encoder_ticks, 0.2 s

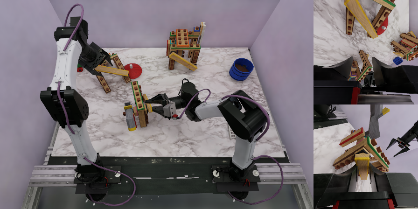R joints 37 112 49 58 -65 -54, 278 81 134, -21 98 -4, 64 16 75, 31. L joints 3 118 127 -80 7 -47, 436 284 207, 32 -12 -94, 70 -64 32, 62. Camera -107 49 848, 48 -1 -88, -1 -100 0
2469,3317,2608,2713,1309,1439,31,2078,3394,3494,1141,2133,1515,62

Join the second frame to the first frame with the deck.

2474,3318,2590,2735,1320,1425,21,2140,3474,3569,1146,2207,1416,62
